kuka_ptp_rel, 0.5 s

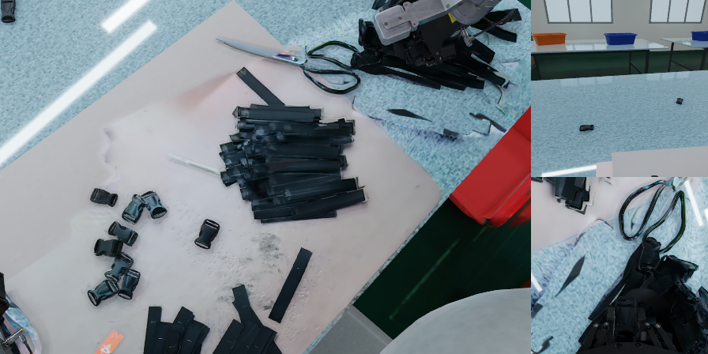R joints -63 86 44 -86 18 13 58, 344 -526 79, 21 13 -97, 88 -45 13, 26. L joints -2 7 -2 -102 -5 30 -11, 561 221 147, 94 -16 -29, -16 -99 2, 69. Camera 179 30 985, 21 -23 -95, -74 -68 0

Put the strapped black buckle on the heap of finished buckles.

R: PTP_REL {A1 -1.01, A2 3.55, A3 -1.36, A4 4.70, A5 3.62, A6 -2.09, A7 -1.62}
R: GRIP(0.0)
